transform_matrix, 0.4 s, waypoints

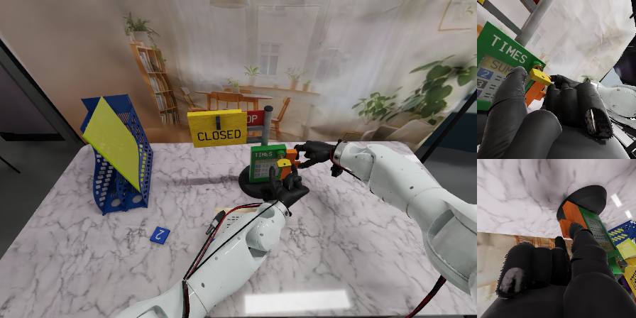R 615 -240 125, -7 78 -62, -100 -10 0, 27, tips 18 -118 198, 19 -158 196, -3 -121 122, 12 -123 89, 27 -118 103. L 532 -163 197, 98 15 13, 15 -99 -3, 57, tips -30 99 222, -29 166 205, -22 118 121, -8 119 114, 8 117 107. Camera 90 -12 704, 68 0 -73, 0 -100 0
right matrix: 0.063 -0.995 -0.074 0.615 -0.617 -0.097 0.781 -0.240 -0.784 -0.003 -0.620 0.125; gripper: 0.027; thumb: 0.018 -0.118 0.198; index: 0.019 -0.158 0.196; middle: -0.003 -0.121 0.122; ring: 0.012 -0.123 0.089; little: 0.027 -0.118 0.103
left matrix: -0.124 0.151 0.981 0.532 -0.053 -0.988 0.145 -0.163 0.991 -0.034 0.130 0.197; gripper: 0.057; thumb: -0.030 0.099 0.222; index: -0.029 0.166 0.205; middle: -0.022 0.118 0.121; ring: -0.008 0.119 0.114; little: 0.008 0.117 0.107

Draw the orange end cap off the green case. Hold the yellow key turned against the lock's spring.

right matrix: 0.060 -0.995 -0.076 0.614 -0.619 -0.097 0.779 -0.229 -0.783 0.000 -0.622 0.117; gripper: 0.026
left matrix: -0.123 0.152 0.981 0.543 -0.051 -0.988 0.147 -0.162 0.991 -0.032 0.130 0.195; gripper: 0.055; thumb: -0.030 0.098 0.222
